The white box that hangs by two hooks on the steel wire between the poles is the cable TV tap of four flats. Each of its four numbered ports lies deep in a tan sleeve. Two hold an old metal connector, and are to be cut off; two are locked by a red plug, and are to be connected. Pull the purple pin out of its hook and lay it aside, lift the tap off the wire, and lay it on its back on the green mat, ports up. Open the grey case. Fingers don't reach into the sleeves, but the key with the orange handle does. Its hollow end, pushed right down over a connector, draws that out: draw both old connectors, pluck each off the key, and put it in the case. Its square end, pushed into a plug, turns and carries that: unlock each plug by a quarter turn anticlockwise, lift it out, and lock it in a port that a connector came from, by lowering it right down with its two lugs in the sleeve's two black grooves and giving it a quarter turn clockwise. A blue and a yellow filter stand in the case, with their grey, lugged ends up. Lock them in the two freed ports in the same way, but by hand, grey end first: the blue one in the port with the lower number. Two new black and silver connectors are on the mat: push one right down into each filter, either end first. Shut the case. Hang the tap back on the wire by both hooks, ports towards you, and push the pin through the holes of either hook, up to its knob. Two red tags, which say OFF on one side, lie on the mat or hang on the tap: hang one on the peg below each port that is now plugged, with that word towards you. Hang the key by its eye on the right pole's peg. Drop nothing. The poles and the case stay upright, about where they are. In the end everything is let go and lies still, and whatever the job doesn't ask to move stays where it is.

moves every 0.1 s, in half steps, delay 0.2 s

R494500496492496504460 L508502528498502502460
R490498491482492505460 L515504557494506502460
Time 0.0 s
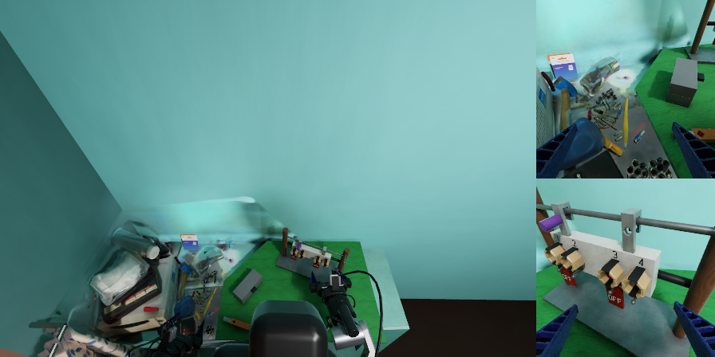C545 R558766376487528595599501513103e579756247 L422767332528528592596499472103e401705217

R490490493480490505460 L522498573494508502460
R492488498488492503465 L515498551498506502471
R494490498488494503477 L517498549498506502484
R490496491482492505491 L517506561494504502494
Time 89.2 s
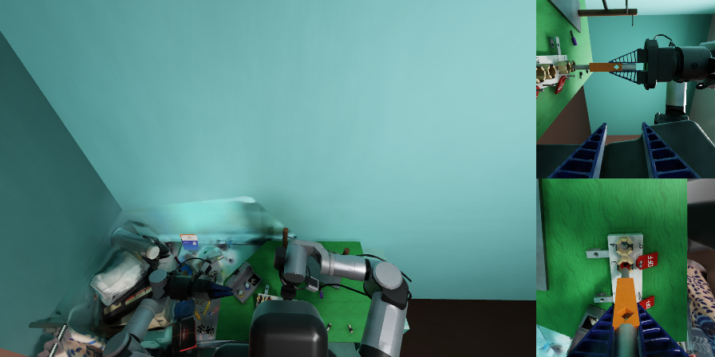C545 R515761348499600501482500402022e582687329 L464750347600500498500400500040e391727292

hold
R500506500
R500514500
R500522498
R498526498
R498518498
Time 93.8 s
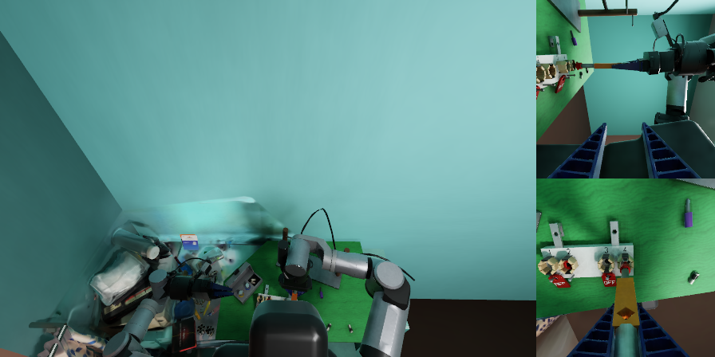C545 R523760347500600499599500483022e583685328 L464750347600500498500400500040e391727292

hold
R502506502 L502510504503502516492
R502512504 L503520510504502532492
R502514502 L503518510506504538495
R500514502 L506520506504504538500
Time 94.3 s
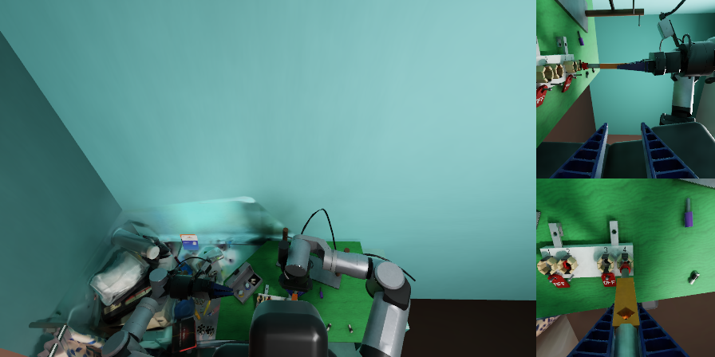C545 R524761347500600499599500483022e583686328 L464752349599512497512401499033e389723293

R500512500 L506520508504504536500
R500512500 L506522506504504538500
R500516500 L504520508506504538500
R500518500 L506518508506506538500
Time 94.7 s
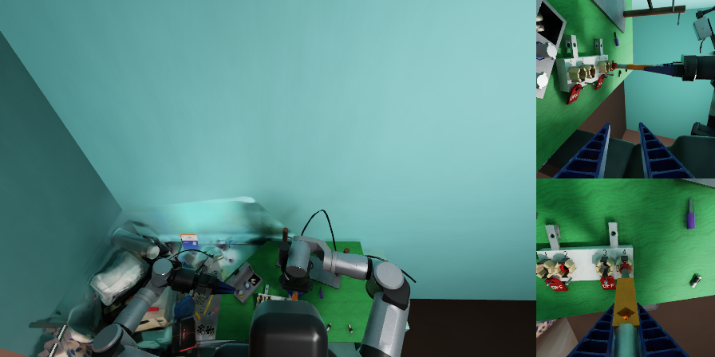C545 R524763347500600499599500483022e583687328 L464757350593536496536407497033e386715295

R500520500 L506520508504504538500
R500520500 L506518508504504536500
R500516498 L504520506506506536500
R500512498 L504520508506506538500
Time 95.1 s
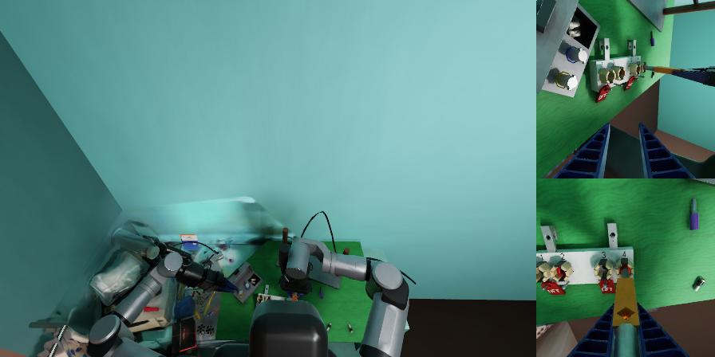C545 R524767347500600499599500483022e583689329 L465762353577564495563423493033e387706300

R500508500500506500490 L506518508504504538500
R500504500500512500490 L506518508504504536500e524496537
R500502500500556500490 L506518508506506536500e530500542
R500502500500598500490 L508518508506506536500
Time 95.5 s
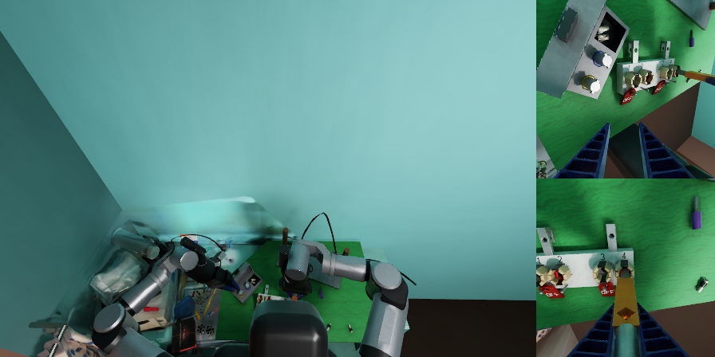C545 R524768347500600499598500479022e584689328 L465767355556583496582444489033e390702307

R502502498500608500490 L506518508504506538500
R502502498500606500490 L506518508504504538500
R502502498500606500490e521516489 L503518510504504538500
R500502498500606500490e519520491 L504520508504506536500
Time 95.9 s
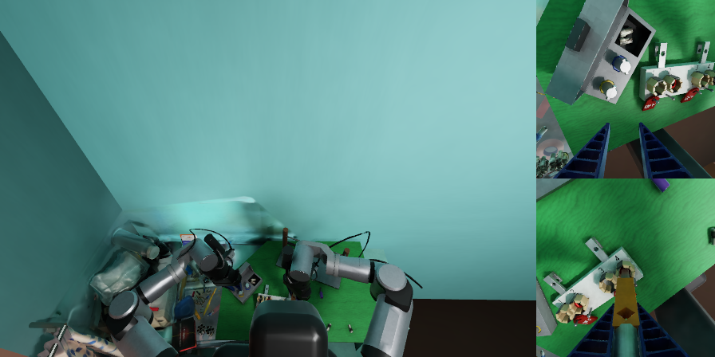C545 R524768347499600500562500422022e587689327 L465770357534594497593466486033e397702315

R500502498500606502490 L503524510504504532500
R500502498500606502490 L502528508502502530500
R500498500500550500490 L500538506501502522500
R500494502500492500490 L500546504501502514500
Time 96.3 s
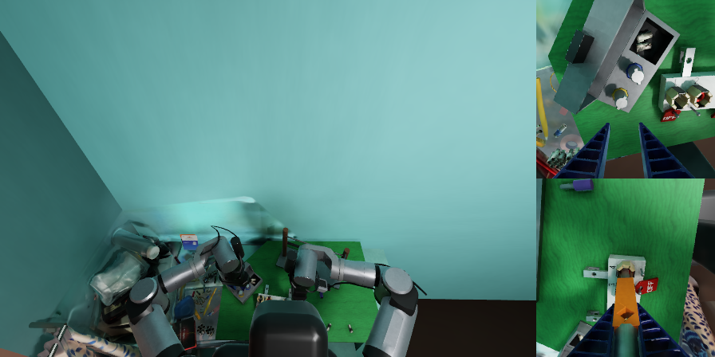C545 R524768347499600500484500401022e590691325 L466775359509600500598491483033e407703324

R500488504500488500490 L496554502502500506500
R502482504 L498558498
R500470504 L496538496
R500460504 L498514496
